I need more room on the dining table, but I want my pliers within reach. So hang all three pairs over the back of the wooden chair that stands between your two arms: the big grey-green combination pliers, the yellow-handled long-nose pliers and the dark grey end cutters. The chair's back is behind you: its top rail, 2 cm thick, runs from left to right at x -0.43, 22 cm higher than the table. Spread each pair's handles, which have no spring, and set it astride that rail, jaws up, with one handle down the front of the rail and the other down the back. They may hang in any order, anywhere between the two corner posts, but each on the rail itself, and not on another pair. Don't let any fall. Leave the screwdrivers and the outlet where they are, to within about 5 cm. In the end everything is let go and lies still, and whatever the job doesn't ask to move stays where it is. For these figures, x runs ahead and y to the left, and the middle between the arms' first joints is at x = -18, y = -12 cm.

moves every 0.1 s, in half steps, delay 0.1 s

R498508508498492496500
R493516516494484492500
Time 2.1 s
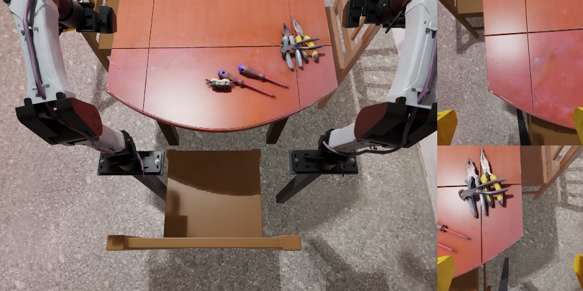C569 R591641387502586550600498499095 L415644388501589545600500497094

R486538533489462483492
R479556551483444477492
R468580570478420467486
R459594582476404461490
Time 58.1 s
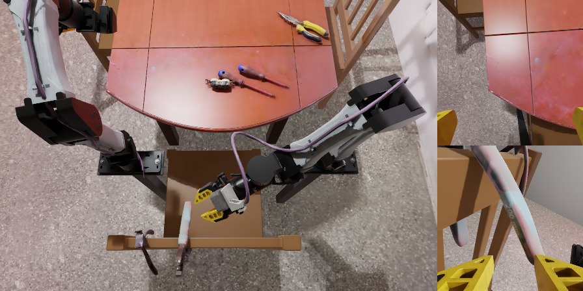C569 R483674273412518456453469582032 L415644388501589545600500497094

R506498506
R513494513
R512476529500496502500
R508460537500492500500
R494442542500486500500
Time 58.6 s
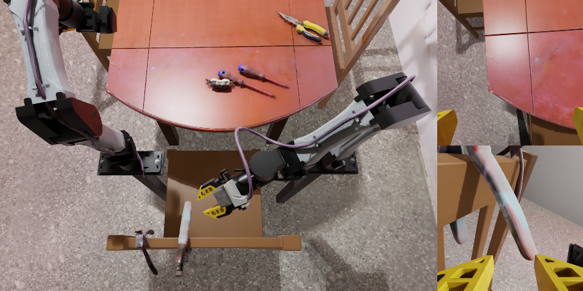C569 R485672277412517456453469583032 L415644388501589545600500497094

R482432537502480498500
R461436518502478498500
R450448503502478496500
R449484481502482494500
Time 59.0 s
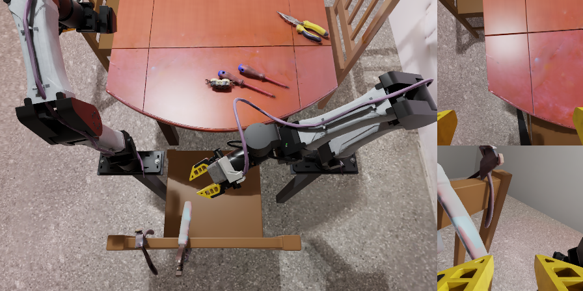C569 R480660285413514453451468581032 L415644388501589545600500497094

R447514473503488490500
R464534466502492492500
R476534463
R488526461
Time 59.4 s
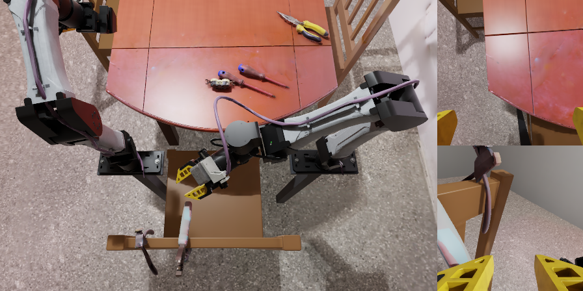C569 R474663283416519448445470578032 L415644388501589545600500497094

R490522465
R491526477
R491534483
R493532484
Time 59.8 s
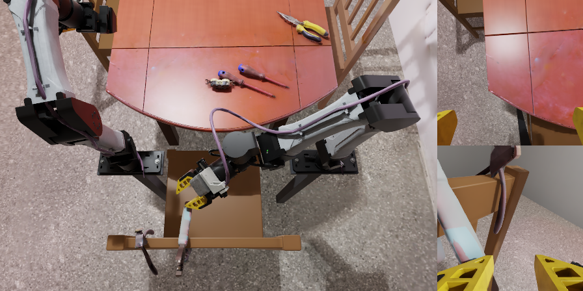C569 R474667278418519446443470576032 L415644388501589545600500497094

R493530484
R495530482
R495532484
R495528484
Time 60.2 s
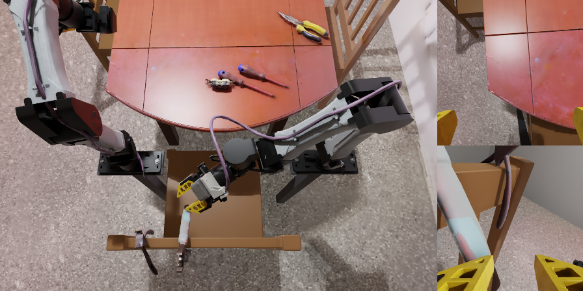C569 R473671276417518447444468577032 L415644388501589545600500497094

R495524486
R497516488
R497514490
R497512490
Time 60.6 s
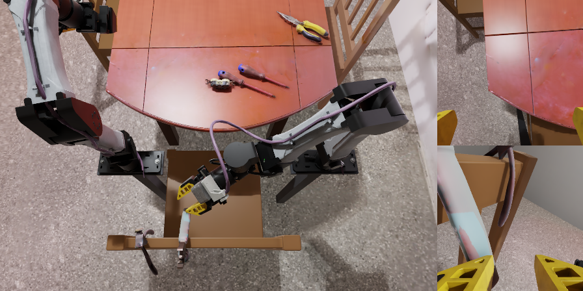C569 R473673276417517447445468577032 L415644388501589545600500497094

R497512490
R497514490
R497514490
R498512492
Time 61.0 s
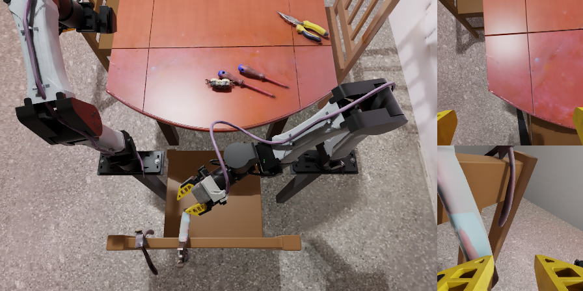C569 R473673275417517448445468577032 L415644388501589545600500497094

R498508496
hold
hold
hold
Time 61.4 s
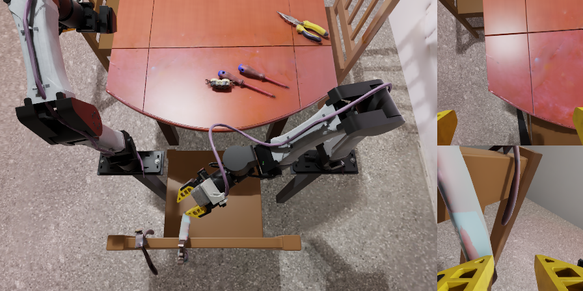C569 R473675275417518447445468577032 L415644388501589545600500497094

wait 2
R500496504
R500496506
R499492512
R501488520
R506478536
R511468555
R519456583502506500500
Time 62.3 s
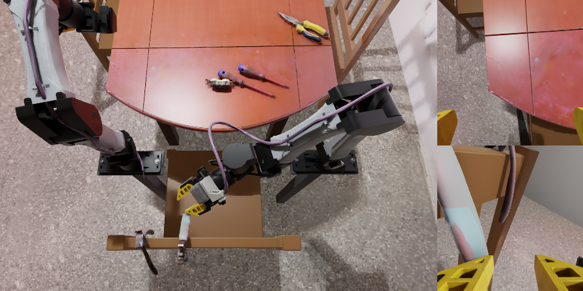C569 R473674277417518448445469578032 L415644388501589545600500497094

R528456600504508498500
R537470626510520495500
R540486645513528489500
R549506661517538483495
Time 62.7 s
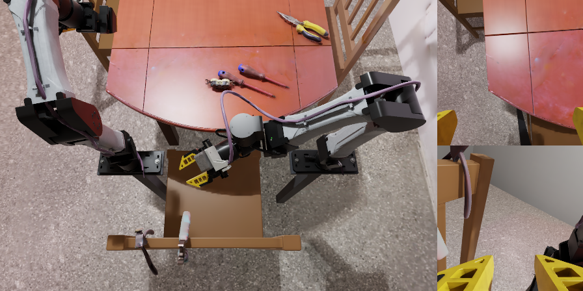C569 R476665299410516460457467584032 L415644388501589545600500497094

R554516669519546477495
R566526672520550471494
R574530673518554467500
R584534671516556463495
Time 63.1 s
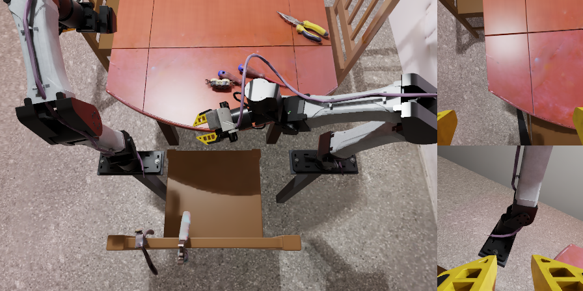C569 R482664324404525484476464590027 L415644388501589545600500497094

R590532670514558459500
R597528666511556455500
R601522662507556452500
R609528657499552448495
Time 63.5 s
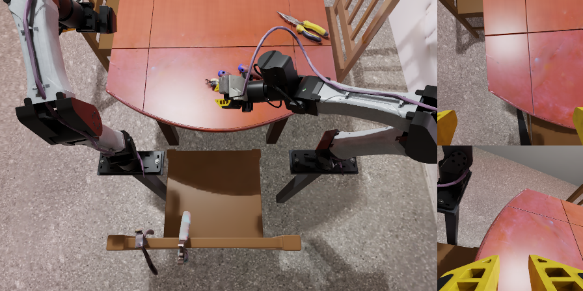C569 R496669354411542518501462593023 L415644388501589545600500497094

R613540651491550441495
R618552645482546439494
R622556637474542438500
R629558630467538442495
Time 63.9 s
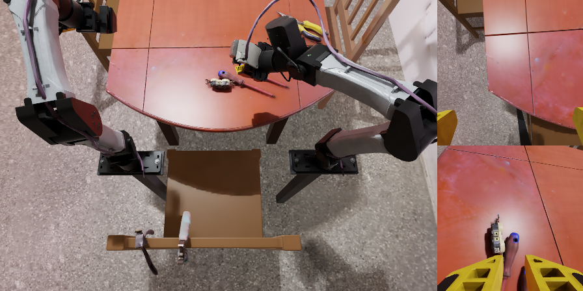C569 R512673381434564539520464591016 L415644388501589545600500497094

R633556622463534446500
R638558612461530452500
R640556606459528456500
R645556597456524461500
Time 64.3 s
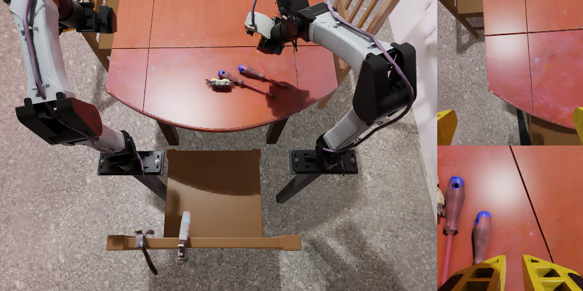C569 R531682406462584539534474590013 L415644388501589545600500497094

R649556589456522465500
R656556577458520471495
R658556565459520476495
R661554555461518480500
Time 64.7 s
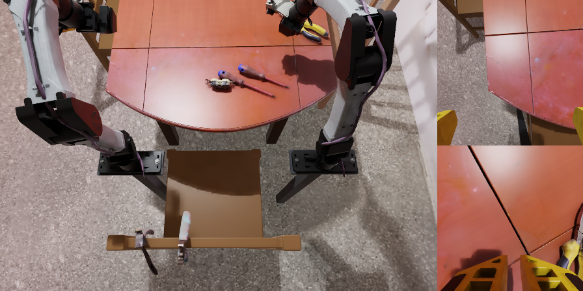C569 R554691428481594528546484587008 L415644388501589545600500497094

R664552548463518482500
R650546531467514486493
R637544514469512490493
R601530492474506494500
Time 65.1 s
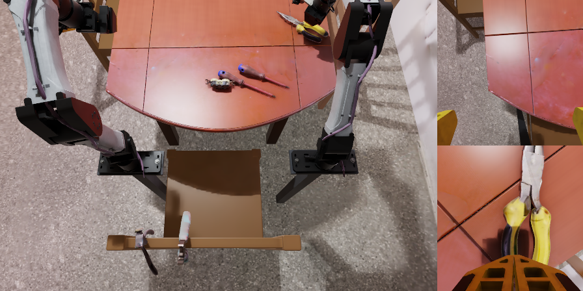C569 R582701444493598519558489580000 L415644388501589545600500497094

R569522480476502497500
R536510468480496499500
R514502471484494499500
R504500470486494501500
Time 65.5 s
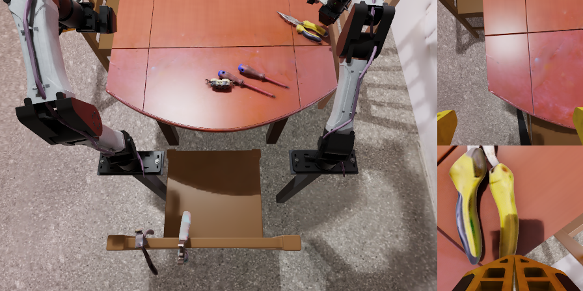C569 R591704445495599514561491579000 L415644388501589545600500497094

R504500474488494501500
R501500478490496501500
R503500478490496501500
R501502480492496502500
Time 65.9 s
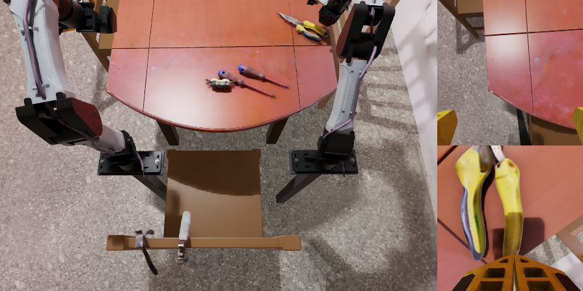C569 R591704443495599512560493580000 L415644388501589545600500497094

R501502486494496502500
R499504490
R498502494
hold
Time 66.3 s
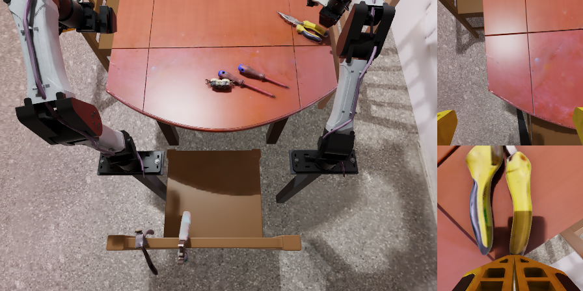C569 R591703441495599509558495581000 L415644388501589545600500497094

hold
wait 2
R484514505502508502500
R467526508504516502500
R469542508500516502500
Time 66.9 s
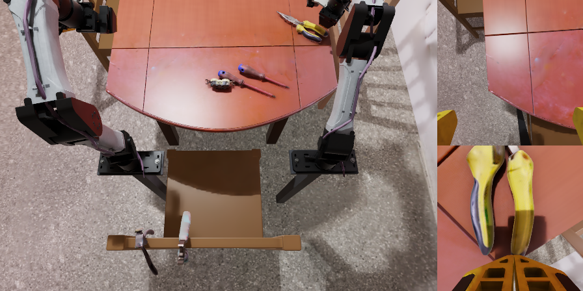C569 R591705441495600508559496581000 L415644388501589545600500497094

R475542513498512502500
R485536517500506500500
R491546514496506500500
R493536510
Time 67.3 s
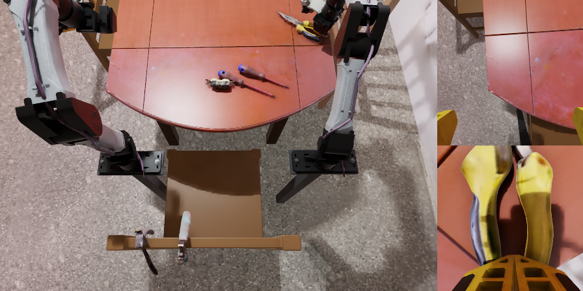C569 R588714440494600504562500578000 L415644388501589545600500497094

R493520512
R490506499500524500500
R487498487500544500500
R477498481500560500500
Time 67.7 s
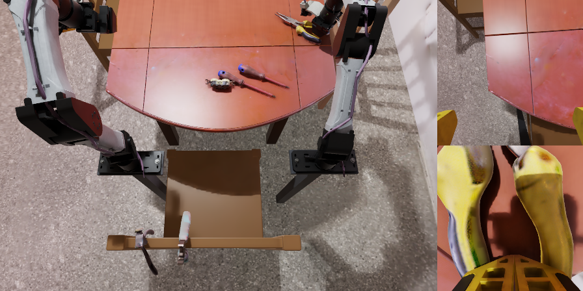C569 R589716440494600504566501575000 L415644388501589545600500497094

R469492478500568500500
R463492482500572498500
R461492486502574498500
R469494490502554498500
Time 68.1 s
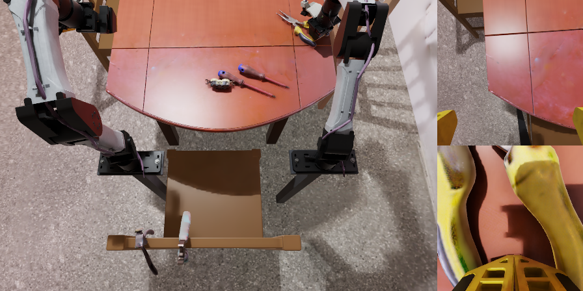C569 R585716437496600504588501548000 L415644388501589545600500497094

R478496495502534498500
R488496499502520498500
R490496499502512498500
R490496499502506498500
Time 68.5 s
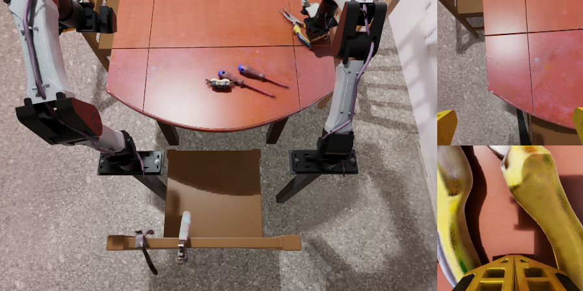C569 R584716436497600505593501536000 L415644388501589545600500497094

R490496499
R490496499
R490496499
R490496499
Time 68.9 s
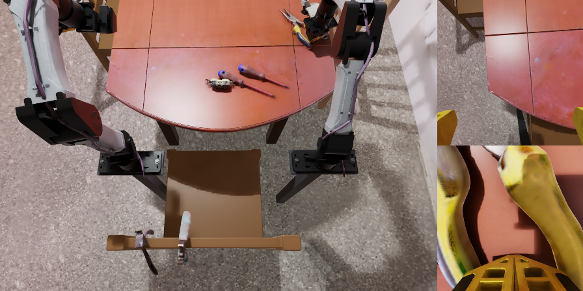C569 R583716436498600505594500534000 L415644388501589545600500497094

R492496500
R494498498
R496498498
R496498500
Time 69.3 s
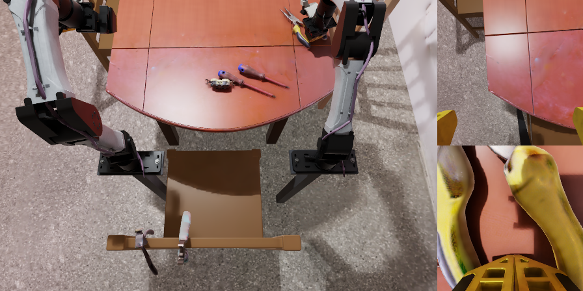C569 R583716436498600506594500534000 L415644388501589545600500497094

R496498500
R498498500
R500498500
R502498498
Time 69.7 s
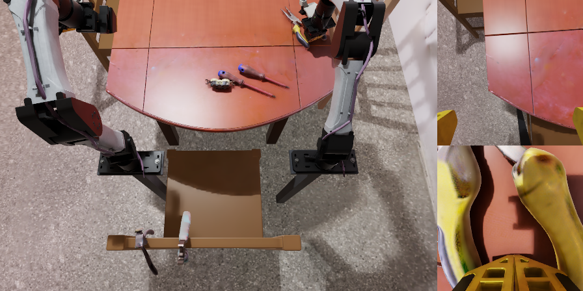C569 R582716436498600506594500535000 L415644388501589545600500497094

R504496500
R504498500
R506498500500470502500
R508498500500440502500
R506498500500446500540
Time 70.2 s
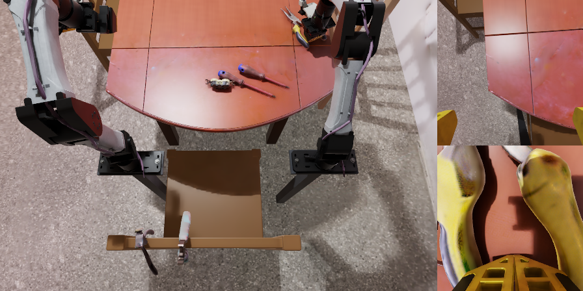C569 R581716436497600505592500540000 L415644388501589545600500497094

R506498504500462500540
R510500507502480500539
R510502509502488498514
R510504509502494498508
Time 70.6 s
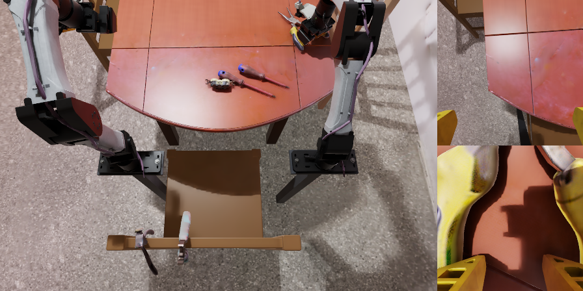C569 R581715435495600504583502556048 L415644388501589545600500497094

R510506507
R510506507
R510506507
R508478506506498498500
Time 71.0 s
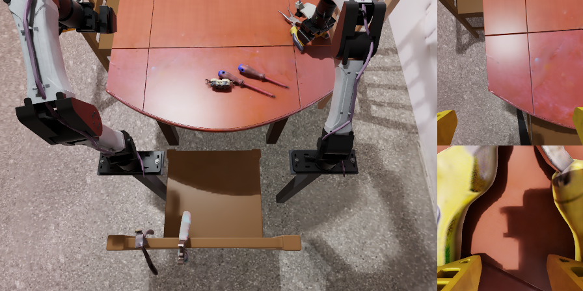C569 R581715436495600504582501558052 L415644388501589545600500497094

R508450506512500499500
R513438513514498499500
R517426519516498499500
R538430538514492497500
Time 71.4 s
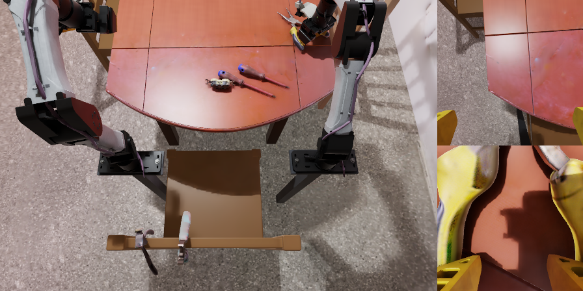C569 R582713436495600506581500559052 L415644388501589545600500497094

R553438555512486497500
R553472551504484496500
R543526527490484497500
R519562491478488501500
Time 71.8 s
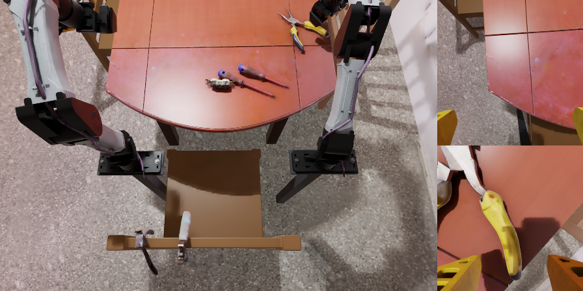C569 R591705448497599516577492563052 L415644388501589545600500497094

R501564480478492501500
R495544480484496501500
R496526492492498502500
R496516498
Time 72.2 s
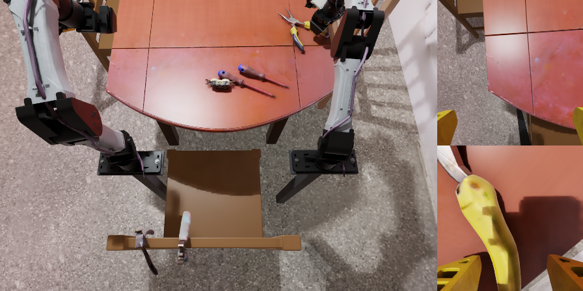C569 R592714446496600507575499566052 L415644388501589545600500497094

R496514498
R496510498
R496506500
R496506498
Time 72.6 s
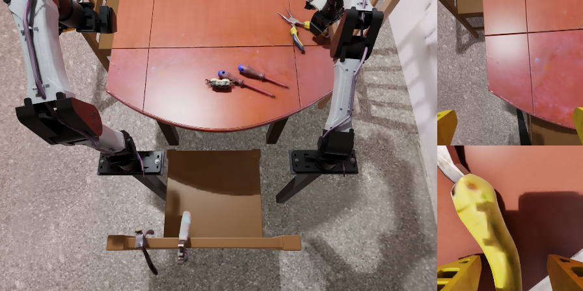C569 R592715446496600506575499566052 L415644388501589545600500497094

R496506498
R496506498
R496506498
R496506498
R496506498
R496504498
hold
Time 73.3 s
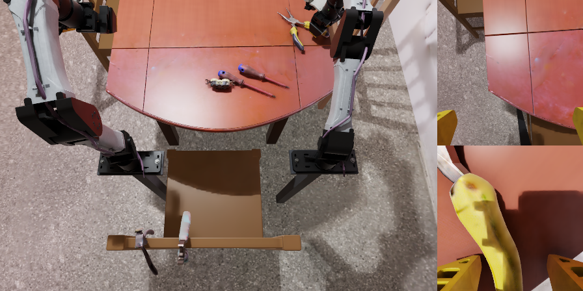C569 R592716446496600505575500567052 L415644388501589545600500497094

hold
hold
hold
R500500500498502500460
R500500500498502500460
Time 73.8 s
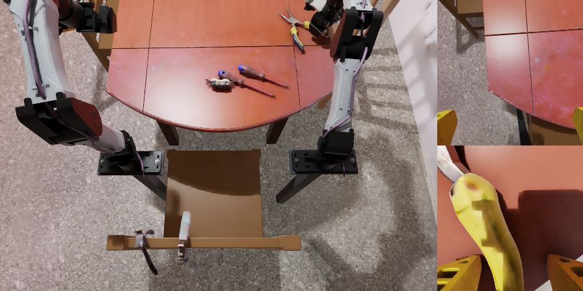C569 R591716446496600505575500567035 L415644388501589545600500497094

R500498500498502500465
R502498504500500498482
R502498502500500498482
R502498500500500498482
